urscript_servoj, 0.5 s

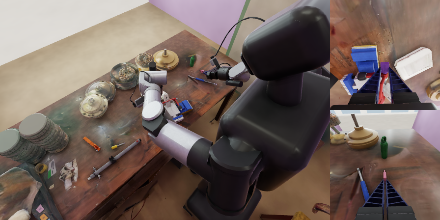R joints -36 -73 82 -88 41 36 50, 446 -442 29, 85 -11 -52, -12 -99 0, 7. L joints -76 16 -59 -45 65 74 -23, 475 17 59, 10 -3 -99, 93 -36 11, 24. Camera 49 386 910, 37 -39 -85, -72 -69 0
servoj([-0.6270, -1.2742, 1.4333, -1.5331, 0.7137, 0.6323, 0.8751]) # right
rq_move(237) # right
servoj([-1.3250, 0.2757, -1.0274, -0.7804, 1.1273, 1.2930, -0.3949]) # left
rq_move(197) # left

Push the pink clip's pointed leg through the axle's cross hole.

servoj([-0.9657, -1.4164, 1.5565, -1.9280, -0.0545, 0.7519, 0.3707]) # right
rq_move(255) # right
rq_move(255) # left
